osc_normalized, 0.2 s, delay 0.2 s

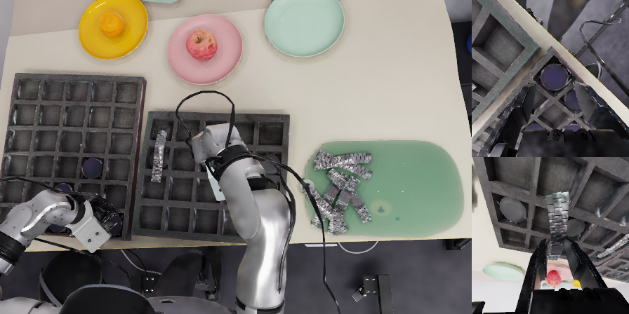R 327 -57 85, 13 0 -99, -23 97 -3, 26. L 189 223 53, -14 -11 -98, -68 73 1, 58. Camera 147 -203 867, 22 16 -96, 2 -99 -16

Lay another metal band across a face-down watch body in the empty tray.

[0.005, 0.062, -0.020, 0.015, -0.011, -0.121, 0.80, 0.000, 0.000, 0.000, 0.000, 0.000, 0.000, -0.41]
